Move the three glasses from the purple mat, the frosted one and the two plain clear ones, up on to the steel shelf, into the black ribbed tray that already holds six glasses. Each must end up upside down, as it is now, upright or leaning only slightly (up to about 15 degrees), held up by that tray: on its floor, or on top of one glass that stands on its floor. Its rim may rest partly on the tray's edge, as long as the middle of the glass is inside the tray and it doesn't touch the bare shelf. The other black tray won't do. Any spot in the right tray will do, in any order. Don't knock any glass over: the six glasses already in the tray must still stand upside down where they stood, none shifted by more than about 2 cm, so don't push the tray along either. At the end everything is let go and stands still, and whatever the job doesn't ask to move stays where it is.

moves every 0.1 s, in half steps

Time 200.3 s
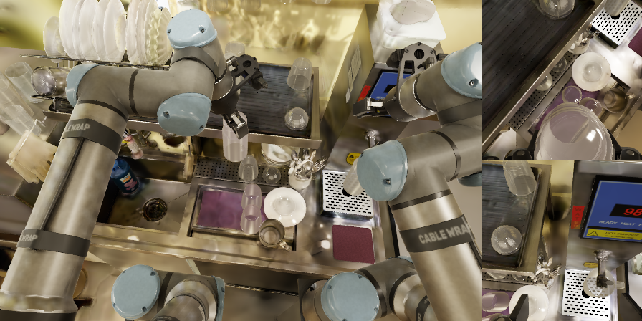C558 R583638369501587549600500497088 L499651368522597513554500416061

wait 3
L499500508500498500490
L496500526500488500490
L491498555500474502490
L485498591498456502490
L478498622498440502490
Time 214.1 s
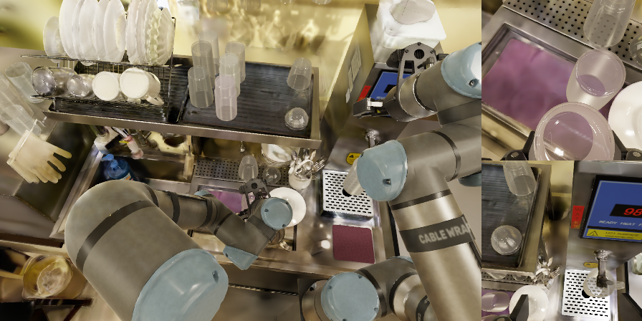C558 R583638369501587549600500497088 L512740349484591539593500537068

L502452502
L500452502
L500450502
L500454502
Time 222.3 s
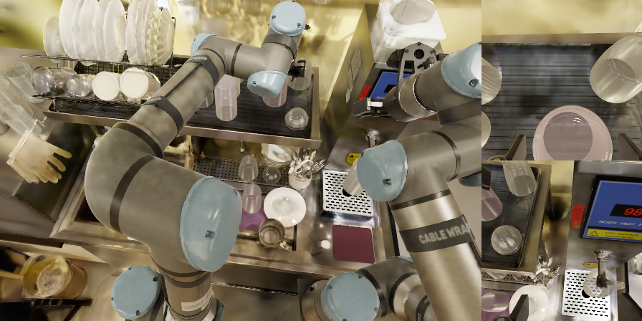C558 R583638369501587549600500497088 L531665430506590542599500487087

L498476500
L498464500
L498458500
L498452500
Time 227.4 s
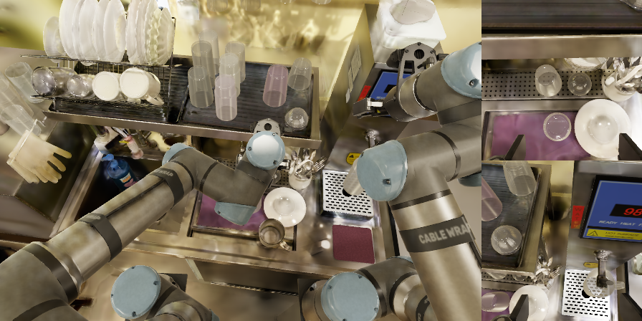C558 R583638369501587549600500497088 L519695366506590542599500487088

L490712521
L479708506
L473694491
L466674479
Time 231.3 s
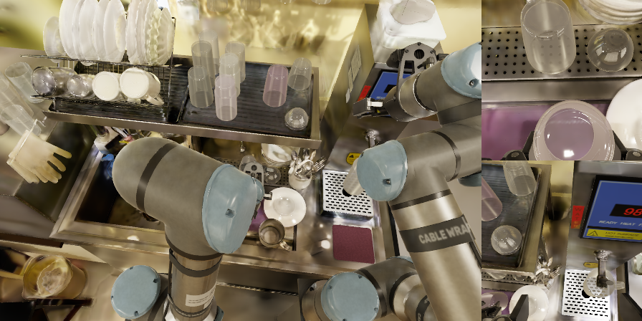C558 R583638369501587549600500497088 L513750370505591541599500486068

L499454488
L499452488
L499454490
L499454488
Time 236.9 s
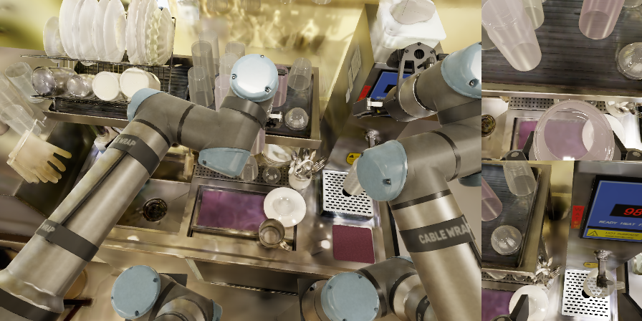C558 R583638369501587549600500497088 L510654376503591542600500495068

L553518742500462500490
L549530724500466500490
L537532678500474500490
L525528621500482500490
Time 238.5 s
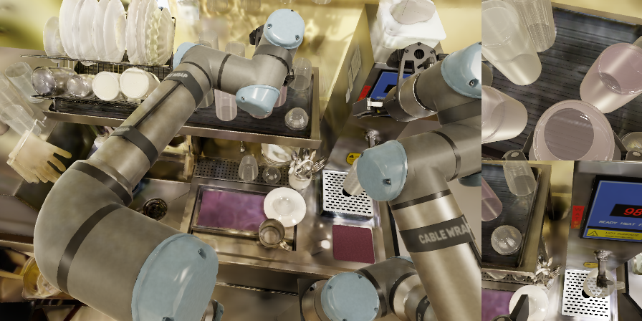C558 R583638369501587549600500497088 L518658410494591542599501512068

L500536498500500498490
L500540498
L500538500
L500534500
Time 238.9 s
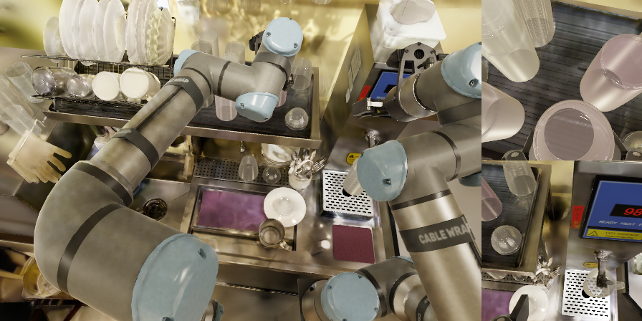C558 R583638369501587549600500497088 L518662409495591542599500512068

L500528502
L500522502
L498516502500498500520
L498512500500498500520
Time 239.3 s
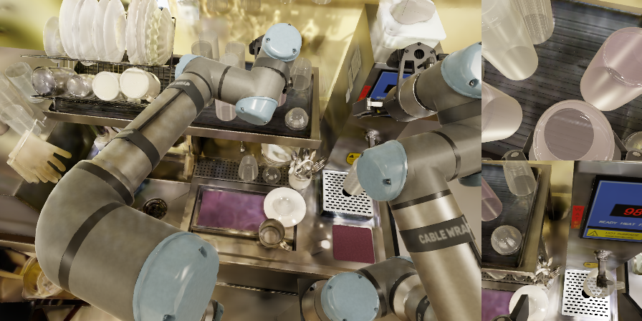C558 R583638369501587549600500497088 L518665409495591542599500512068

L498506500500498500520
L498502500500500500520
L500490500500500500516
L500478500
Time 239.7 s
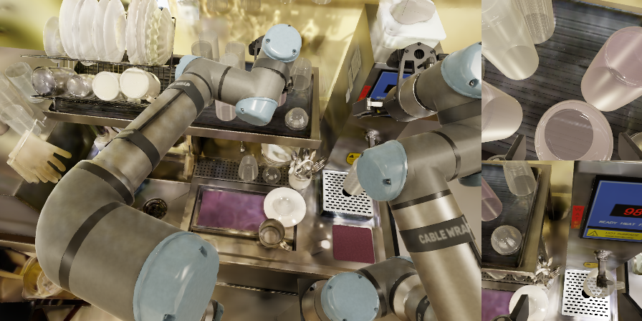C558 R583638369501587549600500497088 L518665409495591542599500513087

L500466500
L500458500
L500454500
L498450500
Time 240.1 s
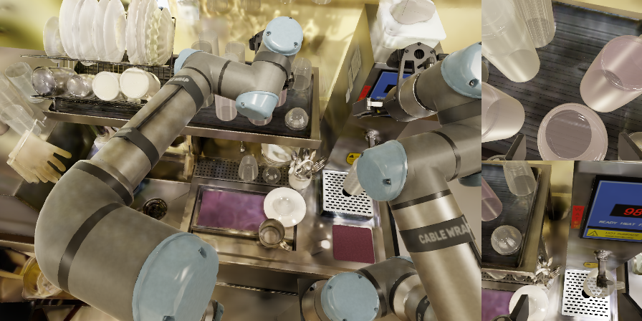C558 R583638369501587549600500497088 L518661410495591542599500513087

L498450500
L498450500
L498462500
L498474500
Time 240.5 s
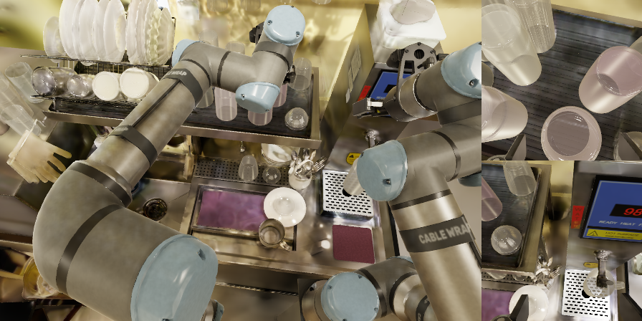C558 R583638369501587549600500497088 L518656410495591542599500512087

L500484500
L500492500
L500496500
hold
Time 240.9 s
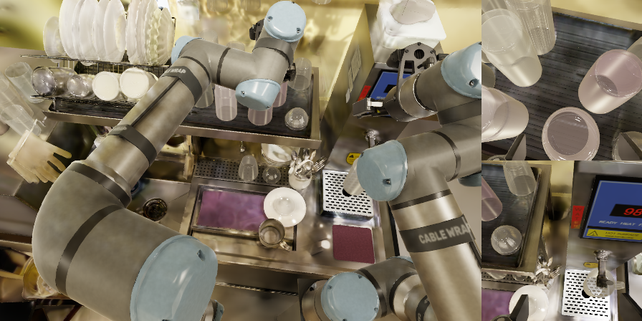C558 R583638369501587549600500497088 L518654410495591542599500512087

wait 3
L497486470
L489456401
L480432333
L475428317
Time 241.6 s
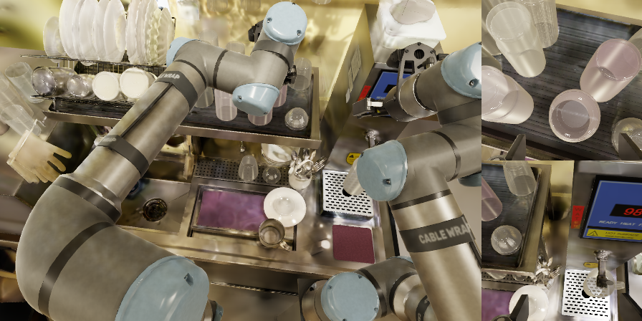C558 R583638369501587549600500497088 L517649400495591542599500512087

L478446351
L483466402
L491484445
L495494473
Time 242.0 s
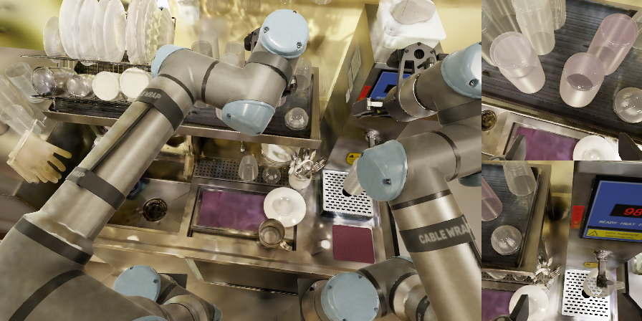C558 R583638369501587549600500497088 L514644386495591542599500512087

L497498486
L499500494
hold
hold
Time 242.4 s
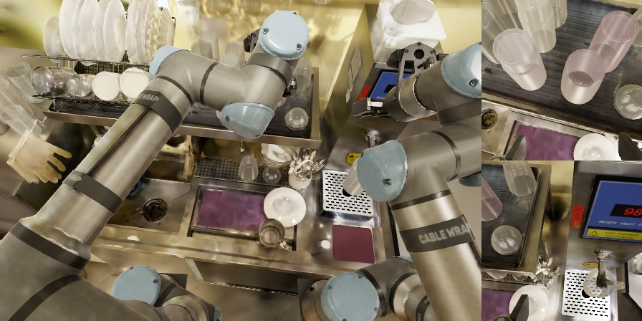C558 R583638369501587549600500497088 L514644385495591542599500512087

hold
hold
hold
hold
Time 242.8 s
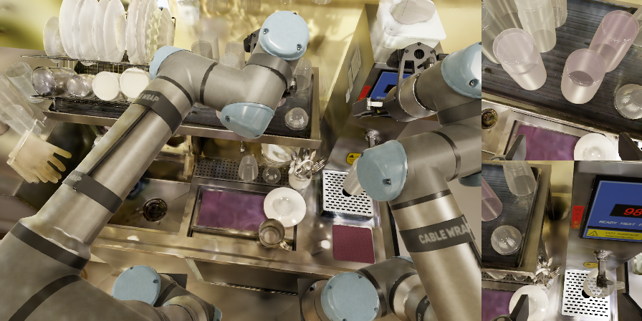C558 R583638369501587549600500497088 L514644385495591542599500512087

hold
hold
hold
hold
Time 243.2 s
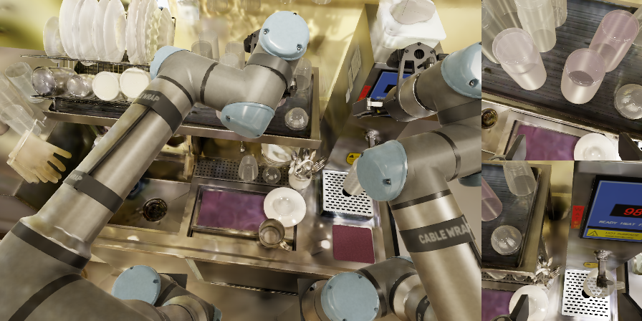C558 R583638369501587549600500497088 L514644385495591542599500512087

hold
hold
hold
hold
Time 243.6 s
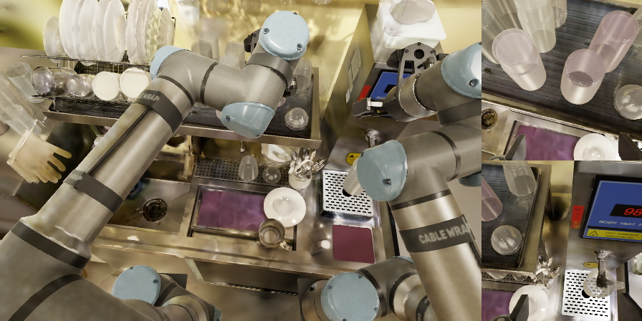C558 R583638369501587549600500497088 L514644385495591542599500512087

done
